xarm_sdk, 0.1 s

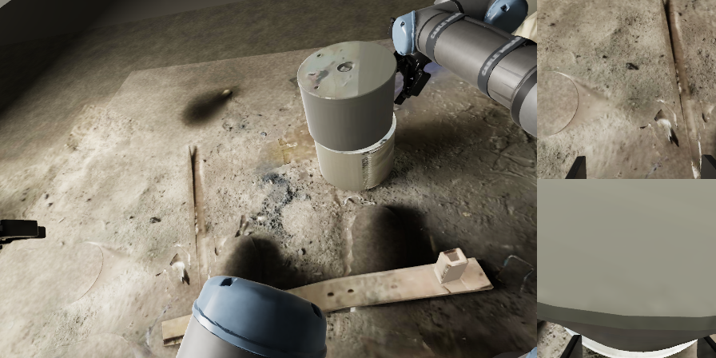R 674 -304 257, 2 54 -84, 100 -5 -1, 88. L 369 525 442, 47 2 -88, -1 -100 -3, 88. Camera -2 0 848, 65 9 -76, -15 -96 -24
right.set_servo_cartesian([673.9, -303.9, 256.6, -179.4, -32.4, 86.9])
right.set_gripper_position(850)
left.set_servo_cartesian([369.0, 525.0, 442.2, -178.2, -28.2, -1.6])
left.set_gripper_position(850)

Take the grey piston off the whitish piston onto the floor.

right.set_servo_cartesian([675.5, -274.6, 261.6, -179.7, -32.9, 87.3])
